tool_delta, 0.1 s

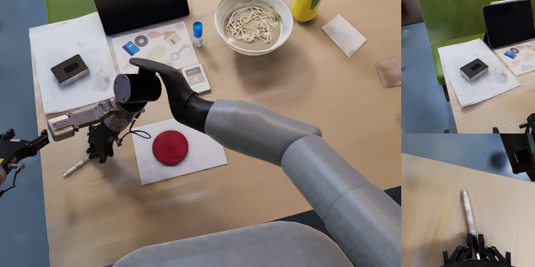R -269 800 244, -57 77 -30, -47 0 88, 9. L -392 710 257, 4 62 78, 100 -2 -4, 71. Camera 815, 0 94 34, 100 0 0

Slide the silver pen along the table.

R500500500500500500491
